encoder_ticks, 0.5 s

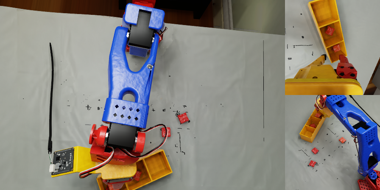R joints 7 25 -25 69 17, 295 -37 73, 35 -4 -94, 93 13 34, 26. Camera 240 -30 464, -23 9 -97, -4 99 10
2131,2332,1765,2836,2245,26

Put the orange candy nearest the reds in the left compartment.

2199,2013,2292,2849,2249,34
